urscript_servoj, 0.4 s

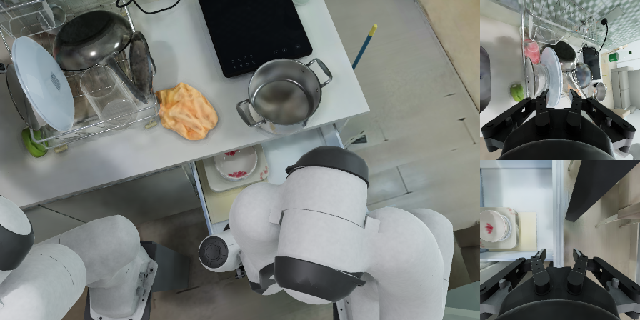R joints 75 30 2 -149 -37 169 140, 49 13 -77, 6 -17 -98, -95 -32 0, 60. L joints 26 -18 21 -134 -33 112 -4, 389 576 351, 42 -43 -80, 20 -82 54, 45. Camera -25 7 1126, 29 1 -96, 4 -100 0
servoj([1.3049, 0.5319, 0.0391, -2.6083, -0.6486, 2.9553, 2.4449]) # right
rq_move(76) # right
servoj([0.4565, -0.3154, 0.3676, -2.3330, -0.5691, 1.9528, -0.0767]) # left
rq_move(120) # left

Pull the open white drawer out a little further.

servoj([1.3037, 0.5320, 0.0393, -2.6078, -0.6490, 2.9560, 2.4440]) # right
rq_move(88) # right
